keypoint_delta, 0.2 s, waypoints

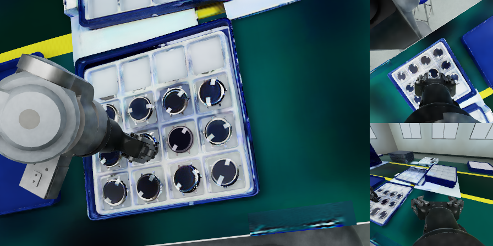R 96 531 195, -31 60 74, 92 -1 39, 102. L -296 667 94, 0 100 0, -91 0 42, 45. Camera 697, -31 93 18, 95 32 0

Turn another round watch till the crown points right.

L499492500507501496492501504
